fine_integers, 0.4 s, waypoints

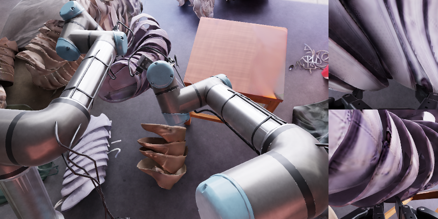R 592 22 398, 59 0 -81, 61 -65 45, 23. L 675 187 370, -6 -37 -93, -99 14 1, 87. Camera 5 -4 1206, 47 3 -88, -6 -100 -7
59199,2221,39763,25111,11527,8206,2261,67538,18731,36962,18526,-21336,3511,8748

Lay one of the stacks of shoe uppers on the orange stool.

56617,-7493,51610,24917,12316,8378,2176,64118,8737,48905,19009,-20940,3690,8760
